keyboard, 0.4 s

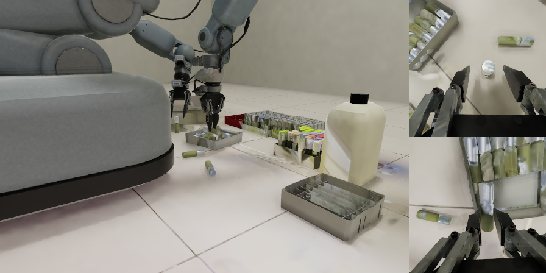R 26 239 939, -1 100 0, 76 1 66, 19. L -114 237 1135, -7 82 -57, -99 0 13, 50. Camera 310, 0 28 96, 100 0 0

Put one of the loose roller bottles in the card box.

R> a1 f6 w2 q4 x13 L> f16 s2 x1
